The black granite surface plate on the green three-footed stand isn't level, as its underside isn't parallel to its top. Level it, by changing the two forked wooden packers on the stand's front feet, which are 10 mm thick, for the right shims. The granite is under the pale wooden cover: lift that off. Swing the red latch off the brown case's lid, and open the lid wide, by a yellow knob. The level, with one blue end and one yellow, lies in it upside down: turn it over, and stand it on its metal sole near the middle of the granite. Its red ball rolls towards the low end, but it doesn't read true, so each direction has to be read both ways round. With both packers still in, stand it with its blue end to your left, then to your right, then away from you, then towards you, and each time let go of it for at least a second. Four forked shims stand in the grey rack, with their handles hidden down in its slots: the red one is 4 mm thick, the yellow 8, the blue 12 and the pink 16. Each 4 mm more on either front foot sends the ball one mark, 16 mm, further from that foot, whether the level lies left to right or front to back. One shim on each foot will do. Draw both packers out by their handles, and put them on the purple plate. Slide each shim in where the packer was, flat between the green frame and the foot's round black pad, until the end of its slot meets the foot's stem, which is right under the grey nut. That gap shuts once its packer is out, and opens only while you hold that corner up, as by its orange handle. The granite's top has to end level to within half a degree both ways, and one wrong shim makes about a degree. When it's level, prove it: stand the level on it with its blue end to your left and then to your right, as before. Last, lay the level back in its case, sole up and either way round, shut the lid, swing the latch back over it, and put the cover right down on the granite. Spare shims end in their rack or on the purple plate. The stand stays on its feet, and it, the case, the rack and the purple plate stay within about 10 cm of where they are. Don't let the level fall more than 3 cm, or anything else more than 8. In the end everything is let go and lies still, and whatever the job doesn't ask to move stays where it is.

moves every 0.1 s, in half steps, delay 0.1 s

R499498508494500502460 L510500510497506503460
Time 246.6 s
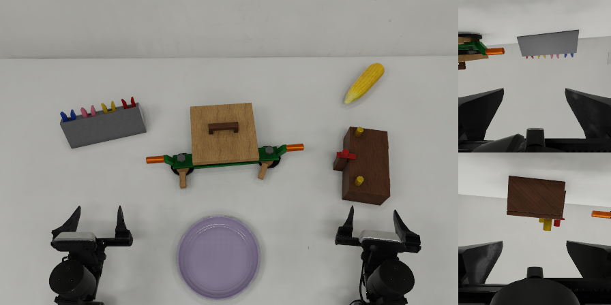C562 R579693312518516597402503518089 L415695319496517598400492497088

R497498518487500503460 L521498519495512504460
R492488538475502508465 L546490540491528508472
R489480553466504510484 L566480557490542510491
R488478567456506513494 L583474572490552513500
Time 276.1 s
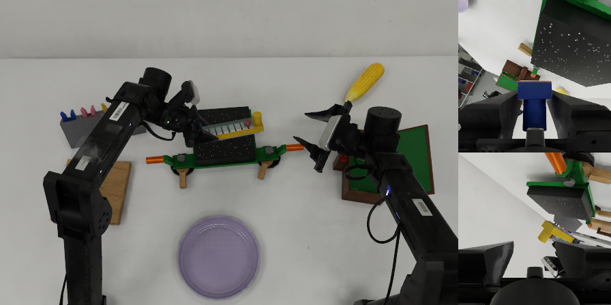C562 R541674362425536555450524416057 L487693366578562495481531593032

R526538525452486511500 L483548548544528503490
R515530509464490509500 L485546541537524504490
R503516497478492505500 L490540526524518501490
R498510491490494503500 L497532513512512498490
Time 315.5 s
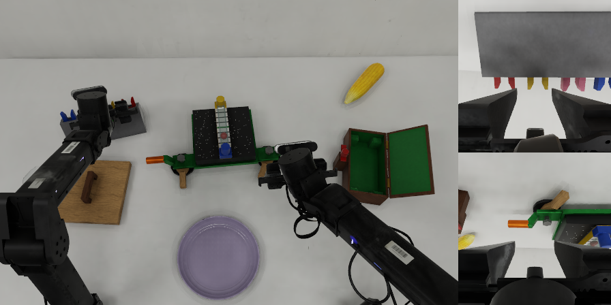C562 R533686342496571571400497497053 L407700391481562576403499476049

L497496500
L500496500
hold
hold
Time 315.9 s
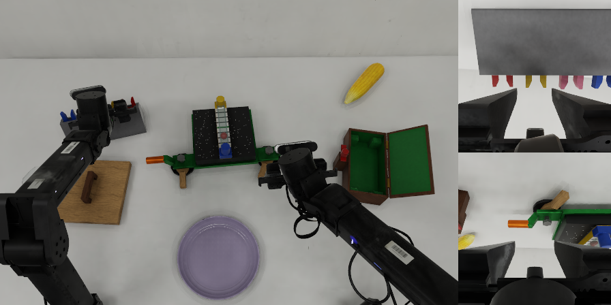C562 R533686342496571571400497497053 L406699391480561577403499475049

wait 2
L499506506
L498512510
L496520517
L495526522
L495522522
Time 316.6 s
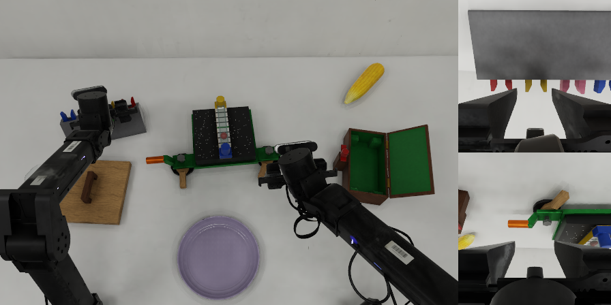C562 R533686342496571571400497497053 L406702393480561577403499475049

L497516521
L497508515
L498506510
L499504506500502500460
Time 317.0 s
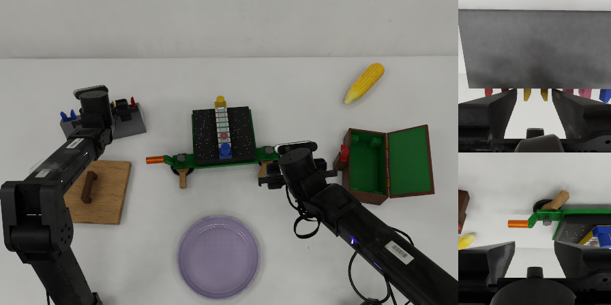C562 R533686342496571571400497497053 L405705396479561577403499475049

L501502504500502500460
L503500503500502500465
L503500503500502500467
L503500503500502500467
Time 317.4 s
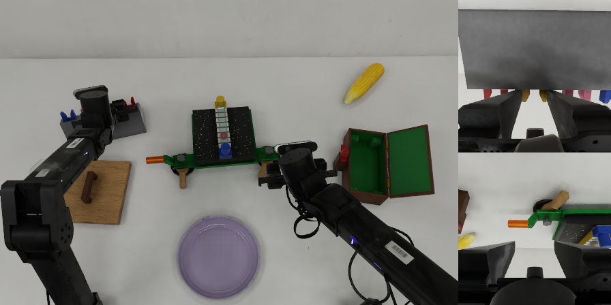C562 R533686342496571571400497497053 L405705396479561577403499474034

L503500503500502500467
hold
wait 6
L499492506
L499484508
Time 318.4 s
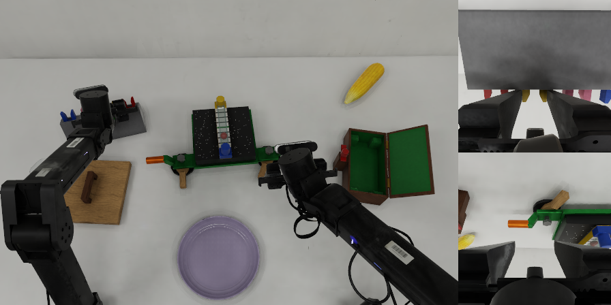C562 R533686342496571571400497497053 L405705396479561576403499475034

L496458517
L495434525
L491408530
L493404526499498498490
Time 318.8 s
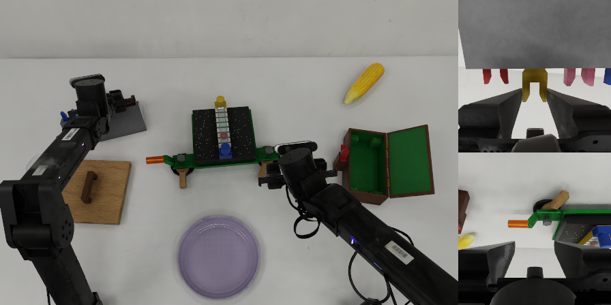C562 R533686342495571571400497497053 L405697401480560577403499476034

L500426487483496496490
L510448450471492493490
L529482401459490488490
L540494369453488484490
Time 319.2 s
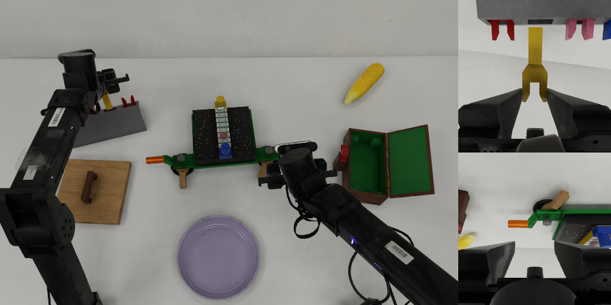C562 R533686342495571571400497497053 L406683399482568572403501475034

L546504351450488484490
L545508347450486484490
L546508345450486484490
L545510344450486484490
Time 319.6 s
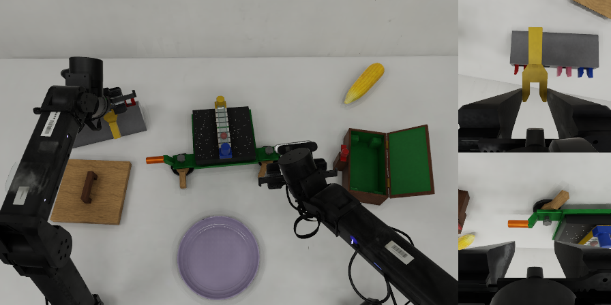C562 R533686342495571571400497497053 L416682374487586549405503470034

L541528352450486484490
L536544361450486484490
L530578382449486485490
L526598396450488487490
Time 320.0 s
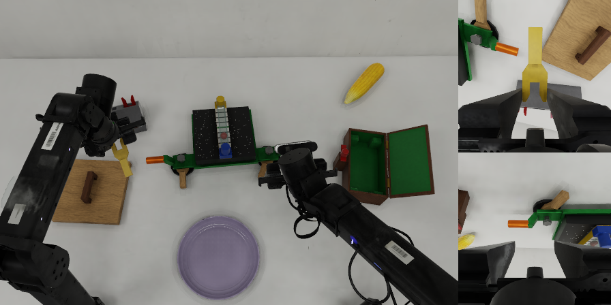C562 R533686342495571571400497497053 L426690347497598517407504462034

L523612406452488485490
L524614413453488487490
L520604429460490489490
L516590440467492491490
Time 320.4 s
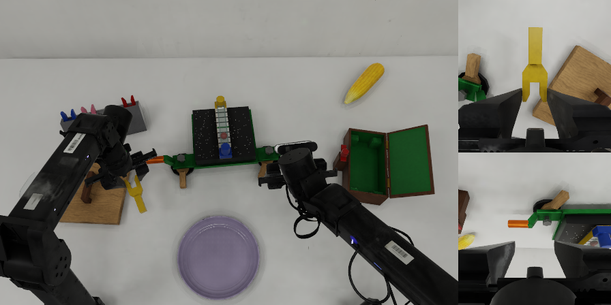C562 R533686342495571571400497497053 L432712331507599489410501457034

L507564458481494495490
L500546472489496499490
L496526483494496502490
L494516484493496504490
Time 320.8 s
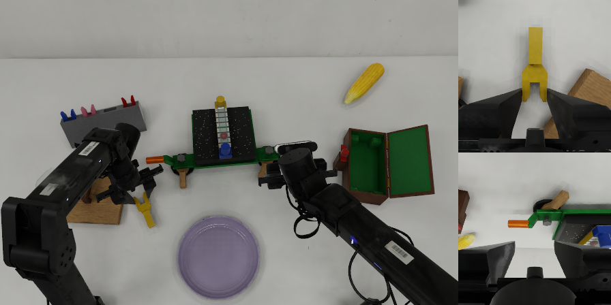C562 R533686342495571571400497497053 L433722328510598483411502455034

L494506484493498504517
L495500481493498504517
L493498479493498504514
L492498481494498505500
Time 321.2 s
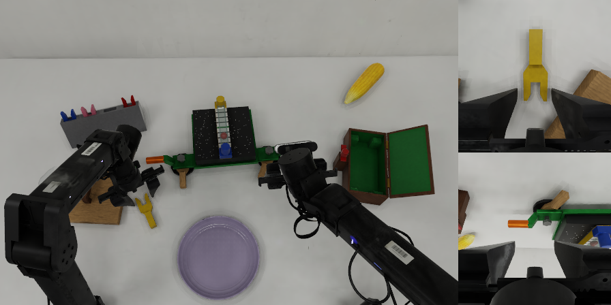C562 R533686342495571571400497497053 L434723328511598483411502454048

L490486482494498505500
L489474483494498505500
L481448502504500507500
L473428517513502510500
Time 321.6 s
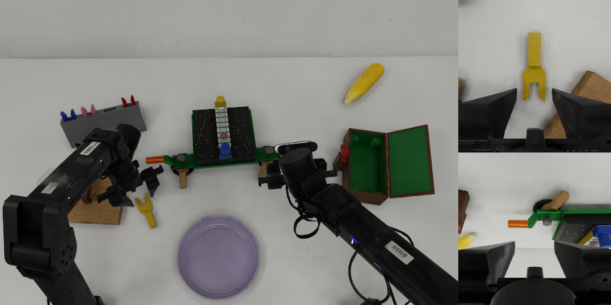C562 R533686342495571571400497497053 L433721328511598483411502454050

L453430544530506517500
L439440561542510522500
L425454582551510528500
L421458599557510528500
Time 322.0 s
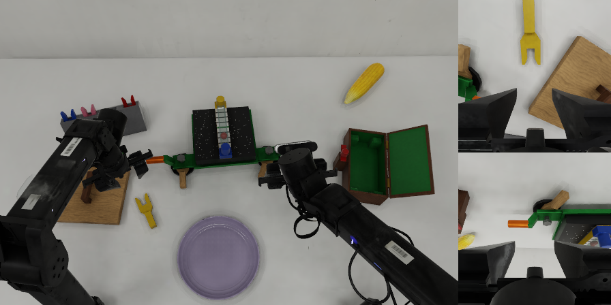C562 R533686342495571571400497497053 L424708341500600509409504459050

L418464604557512528500
L420464605557512528500
L422460606559512527500
L423456608561512527500
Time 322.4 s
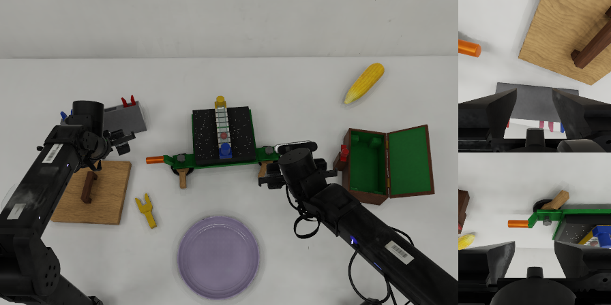C562 R533686342495571571400497497053 L411703359489591540406504466050

L424458606560510526500
L429460603557510525500
L446482586542508520500
L461498569530506514500
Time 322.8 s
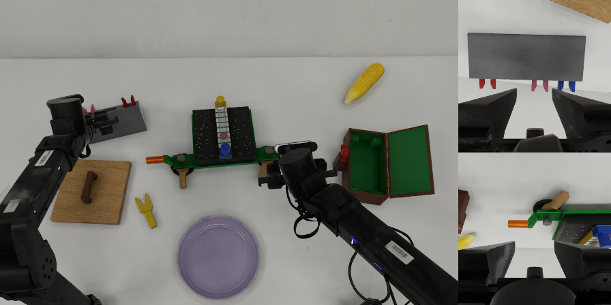C562 R533686342495571571400497497053 L397697379481569570404501473050

L480508542516504507500
L489512525507502502500
L498508510
L498502504
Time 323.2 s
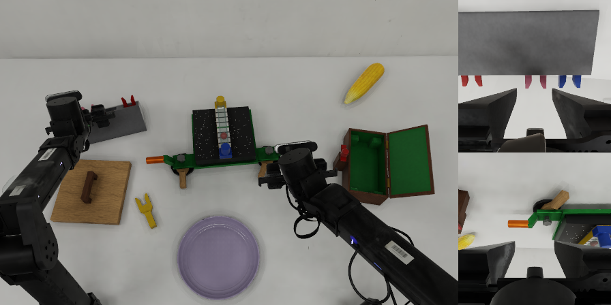C562 R533686342495571571400497497053 L393700387480561577403499475050

L497496500
L497496500
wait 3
L498504504
L498510510500496500500
L497518518
L495524522500494500500
